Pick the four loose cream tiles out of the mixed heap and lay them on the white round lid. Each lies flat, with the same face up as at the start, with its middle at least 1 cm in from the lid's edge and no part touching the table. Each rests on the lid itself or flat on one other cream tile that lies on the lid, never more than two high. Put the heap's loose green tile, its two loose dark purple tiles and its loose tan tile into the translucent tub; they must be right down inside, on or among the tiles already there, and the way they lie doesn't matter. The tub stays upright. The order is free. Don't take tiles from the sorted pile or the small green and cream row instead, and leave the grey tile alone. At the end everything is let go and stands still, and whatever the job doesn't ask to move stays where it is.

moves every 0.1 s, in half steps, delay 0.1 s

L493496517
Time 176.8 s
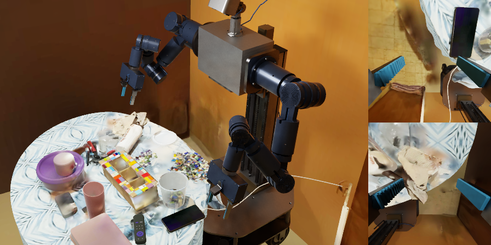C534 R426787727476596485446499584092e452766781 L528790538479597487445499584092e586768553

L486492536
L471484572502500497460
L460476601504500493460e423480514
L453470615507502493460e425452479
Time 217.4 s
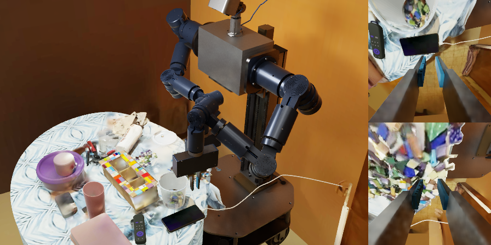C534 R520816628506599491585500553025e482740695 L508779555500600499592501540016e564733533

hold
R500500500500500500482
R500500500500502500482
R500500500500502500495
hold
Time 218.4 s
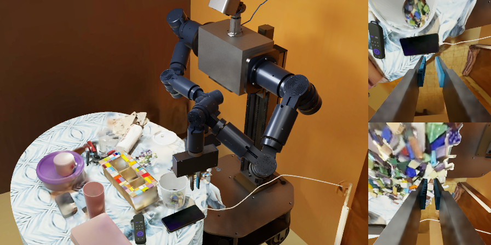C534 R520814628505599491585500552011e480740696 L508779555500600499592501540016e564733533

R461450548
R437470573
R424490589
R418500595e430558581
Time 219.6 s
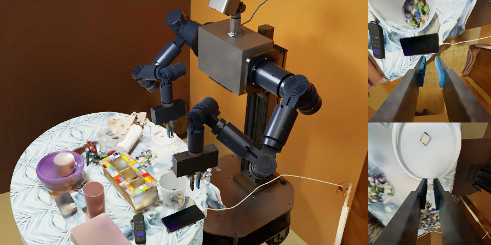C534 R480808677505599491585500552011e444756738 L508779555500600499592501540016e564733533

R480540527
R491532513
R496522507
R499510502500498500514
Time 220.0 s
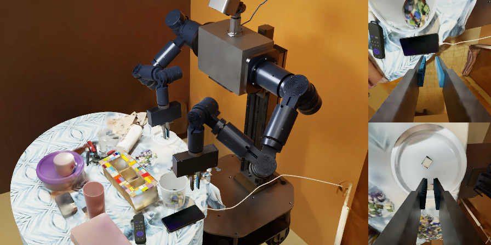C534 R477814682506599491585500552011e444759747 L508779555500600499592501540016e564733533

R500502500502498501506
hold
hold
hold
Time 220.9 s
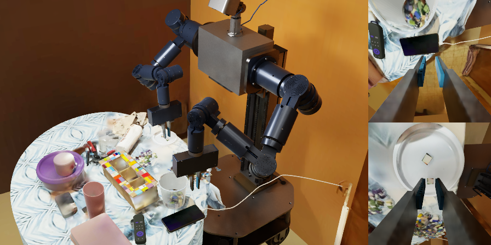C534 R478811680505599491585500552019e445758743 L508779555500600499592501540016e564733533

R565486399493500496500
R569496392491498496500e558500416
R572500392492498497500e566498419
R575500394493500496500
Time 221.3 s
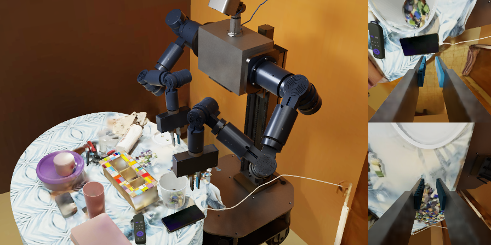C534 R491809659508599487585500552021e453756725 L508779555500600499592501540016e564733533

R580498397493500496500
R582498401493500496500
R588498407492498494500
R592498412492498494500
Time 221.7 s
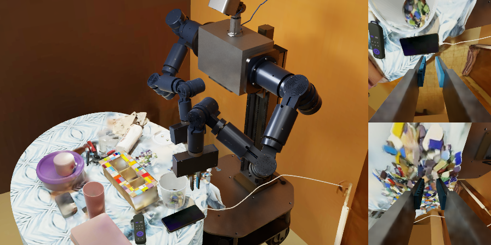C534 R508809638511598482585499552021e467752710 L508779555500600499592501540016e564733533

R582506430
R571512447
R545518475
R528520494
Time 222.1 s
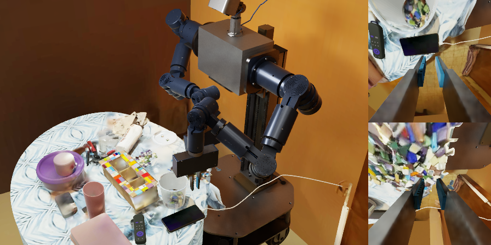C534 R523811624513597479585500553021e480747700 L508779555500600499592501540016e564733533

R511514502
R503504502
hold
hold
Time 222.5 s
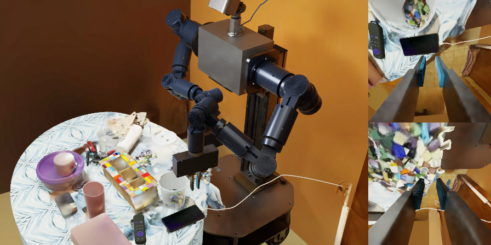C534 R525813624513597479585500553021e483748700 L508779555500600499592501540016e564733533

hold
R503500499
R503502499
R501504498
R503504499
R503504499e490486493
R500504500e487484491
R497504501
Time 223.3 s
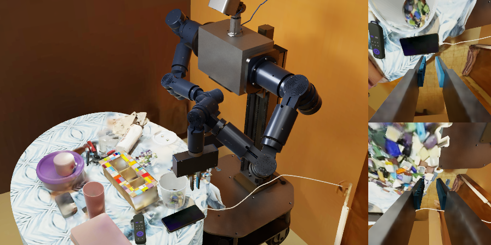C534 R526814624513597479585500553021e482747700 L508779555500600499592501540016e564733533

R500504500
R501504498
hold
R500504500
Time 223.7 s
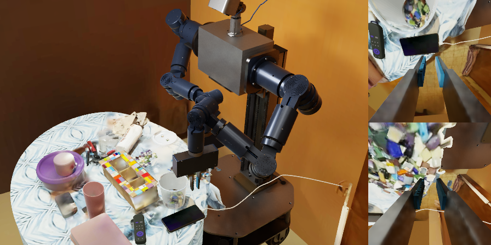C534 R526815624513597479585500553021e481746699 L508779555500600499592501540016e564733533

R500504500e490488493
R500504500e488486492
R500500500
R500500500
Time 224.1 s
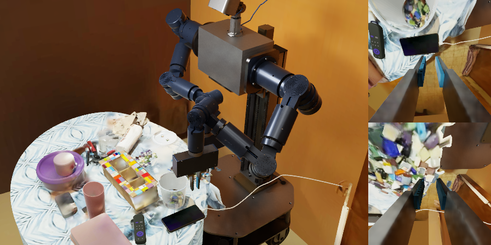C534 R526815624513597479585500553021e480745699 L508779555500600499592501540016e564733533

R500500500
R499496502
R499496502
hold
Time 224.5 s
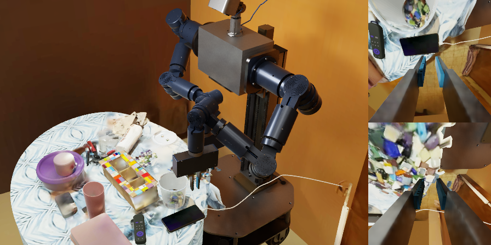C534 R526815624513597479585500553021e480745699 L508779555500600499592501540016e564733533

hold
hold
R500498500500500500486
R500498500500502500486
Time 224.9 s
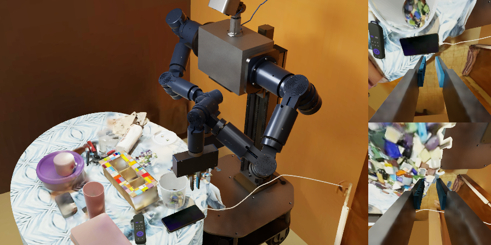C534 R526815624513597479585500553016e480745699 L508779555500600499592501540016e564733533

hold
hold
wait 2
R493486500
R487472501
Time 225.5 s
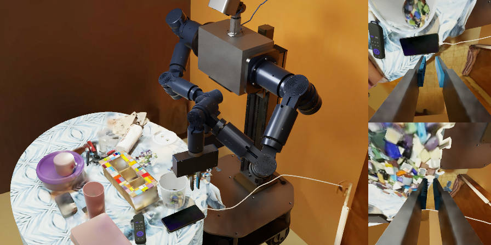C534 R526814624513597479585500552010e479745699 L508779555500600499592501540016e564733533

R459468526
R434470552
R414484575
R409496586
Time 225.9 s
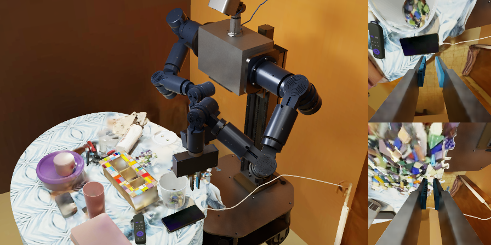C534 R516808632513597479585500553010e469746704 L508779555500600499592501540016e564733533

R412502597
R418504602e438544598
R425504606502500501500e452544605
R432504611
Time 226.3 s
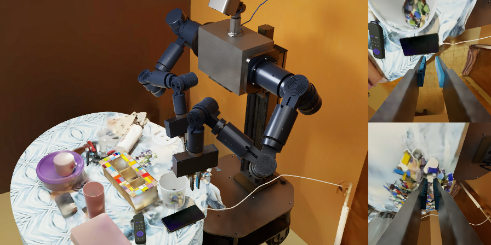C534 R499808652513597479585500553010e453753723 L508779555500600499592501540016e564733533

R437502609
R438502608
R445506593
R453512582e491516600
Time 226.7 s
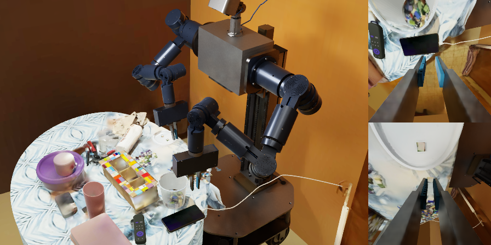C534 R486808674513597480585500553010e444758745 L508779555500600499592501540016e564733533

R465520561e505518583
R475530546
R486526524
R493522510
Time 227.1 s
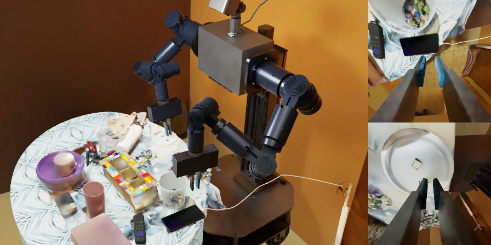C534 R479813686513597480585500553010e443760760 L508779555500600499592501540016e564733533

R499510502500500500506
R499502502500500500506
hold
hold
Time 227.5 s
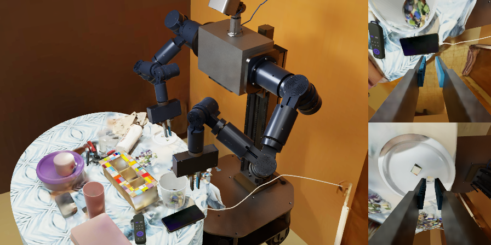C534 R479814686513597480585500553015e443761762 L508779555500600499592501540016e564733533

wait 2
R502480497
R503460495
R520452456
R540452418
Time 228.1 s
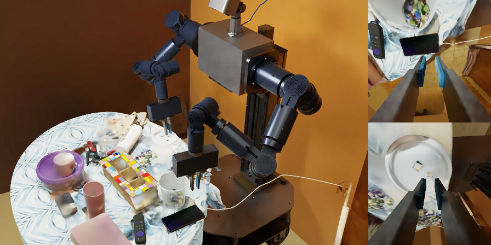C534 R480810685513597480585500552015e443760757 L508779555500600499592501540016e564733533

R554470394
R557490384e550498377
R560496381e562496385
R562498381
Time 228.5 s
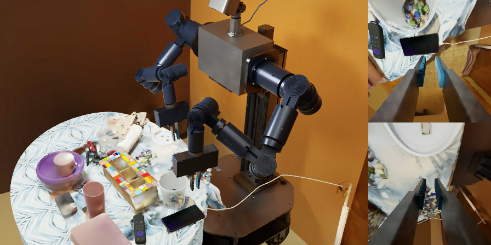C534 R490805663513597480585499552015e449757733 L508779555500600499592501540016e564733533

R561498379
R560496381
R560498381
R561500382
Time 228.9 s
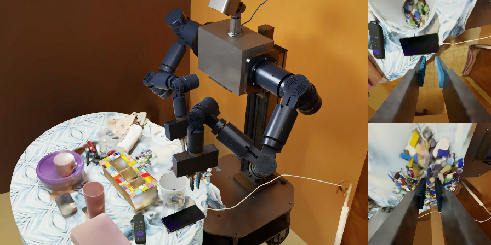C534 R502805638512597480585500552015e462751712 L508779555500600499592501540016e564733533

R549518408
R538536432
R519538464
R511530488
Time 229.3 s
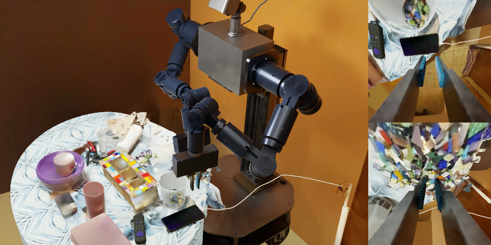C534 R511810620512597479585500553015e475744700 L508779555500600499592501540016e564733533

R501518498
R500506500
hold
hold
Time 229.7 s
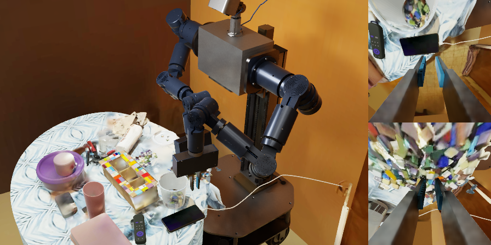C534 R511813619513597480585500552015e477744699 L508779555500600499592501540016e564733533

R500504500
R498510499
R500510500
R499508502
R500504500e491494499
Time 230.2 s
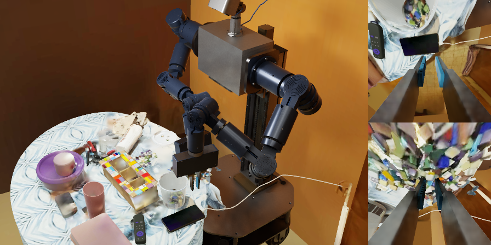C534 R512814619513597480585500553015e477745699 L508779555500600499592501540016e564733533

Re491492499
hold
hold
hold
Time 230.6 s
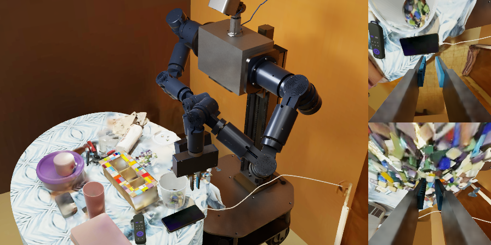C534 R512815619513597480585500553015e477744699 L508779555500600499592501540016e564733533

R500500500500500500491
R500500500500500500491
hold
hold
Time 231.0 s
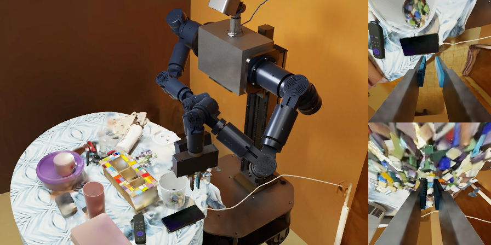C534 R512815619513597480585500553010e477744699 L508779555500600499592501540016e564733533

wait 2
R499484502
R498470503
R480458530500492500490
R462450557500482500490
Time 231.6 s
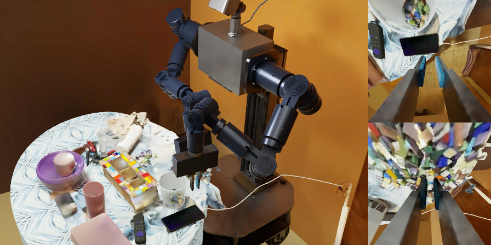C534 R511811621513597480584500554010e474744700 L508779555500600499592501540016e564733533

R440472583500470500504
R432492599500460500500
R427502607500458500490
R428502608500456500490e435532587
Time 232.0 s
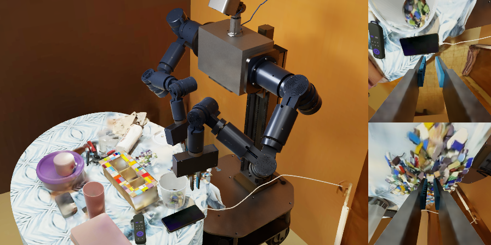C534 R499805638518597483568501573010e457747712 L508779555500600499592501540017e564733533

R429502607502456501504e447530587
R432504606502458501500
R432502603500460500490
R434502600500462500490
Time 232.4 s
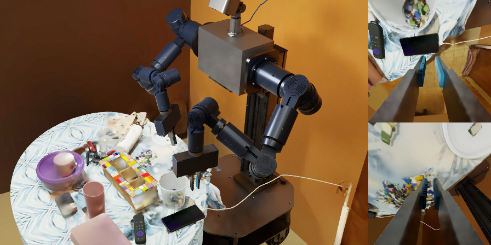C534 R485805661522597490540501592010e445752729 L508779555500600499592501540017e564733533

R444512585500474500504
R451522573501486498500e487516573
R469532551503494499490e501522556
R482540531
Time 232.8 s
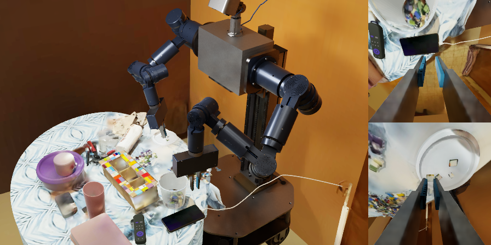C534 R474809677524597494523500597010e439753745 L508779555500600499592501540017e564733533

R493532514500500500504
R496524507
R499512502500500500514
R500502500500500500506
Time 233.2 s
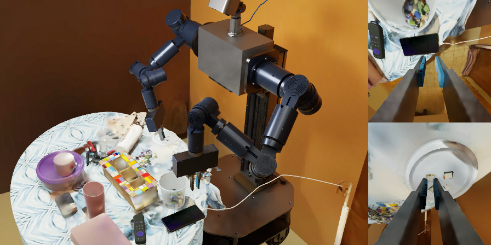C534 R472814680524597495523500597014e440755750 L508779555500600499592501540017e564733533

hold
hold
hold
hold
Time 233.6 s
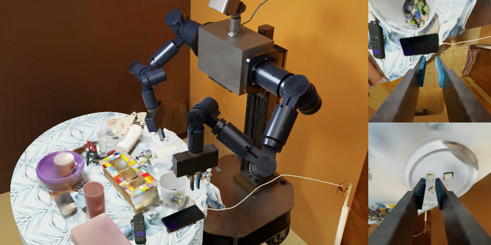C534 R472814680524597495523500597017e439755750 L508779555500600499592501540017e564733533

R500478500
R500458500
R491422513
R482394527
R460402557
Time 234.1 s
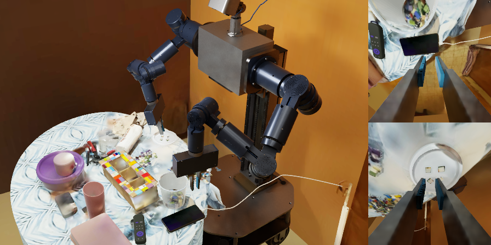C534 R471803682524597495523500597017e437752750 L508779555500600499592501540017e564733533

R443420582
R443442582e485490562
R451454573e495498554
R470472549
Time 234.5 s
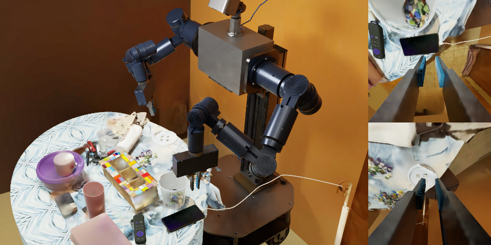C534 R460787698523597494523500597017e431747759 L508779555500600499592501540017e564733533

R479482532
R490492515
R497498505
hold
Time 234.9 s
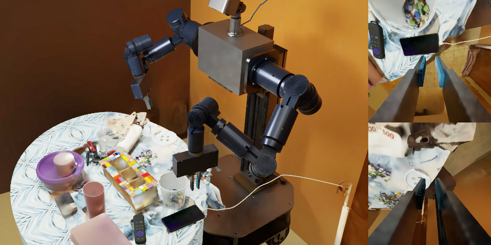C534 R457784704524597495523500597017e430746764 L508779555500600499592501540017e564733533

hold
hold
hold
hold
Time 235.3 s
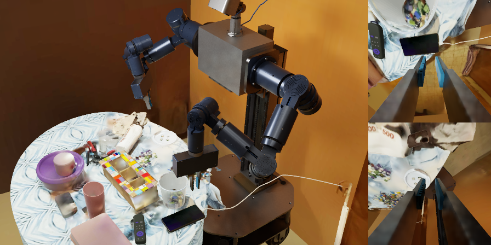C534 R457784704524597495523500597017e430746764 L508779555500600499592501540017e564733533

hold
hold
hold
hold
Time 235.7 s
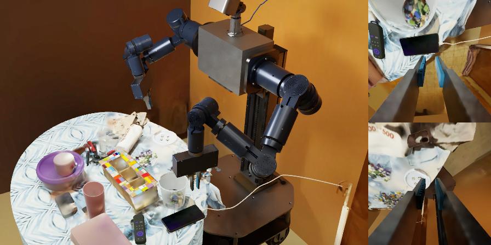C534 R457784704524597495523500597017e430746764 L508779555500600499592501540017e564733533

hold
hold
hold
hold
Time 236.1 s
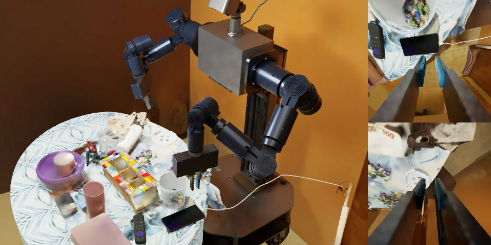C534 R457784704524597495523500597017e430746764 L508779555500600499592501540017e564733533

done
